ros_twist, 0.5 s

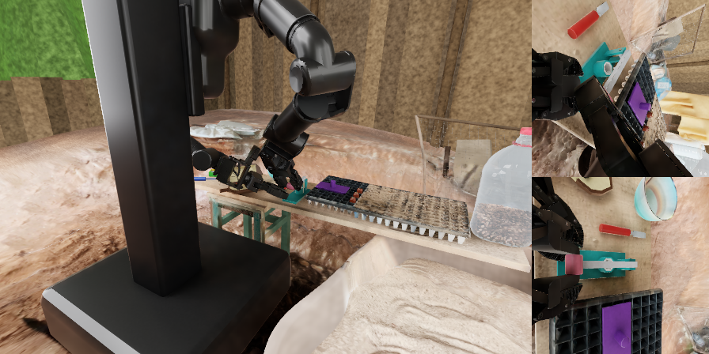R 221 -221 61, 64 -2 -77, -2 -100 0, 30. L 219 -192 26, 58 -68 -45, -76 -65 0, 0. Camera -701 -649 447, 82 48 -32, 51 -86 0

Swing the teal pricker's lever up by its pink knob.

right_twist: {linear: {x: 0.022, y: 0.003, z: 0.058}, angular: {x: 0.01, y: -0.11, z: 0.00}}
right_gripper: {position: 0.000}
left_twist: {linear: {x: 0.000, y: 0.000, z: 0.000}, angular: {x: -0.01, y: 0.01, z: 0.02}}
left_gripper: {position: 0.000}
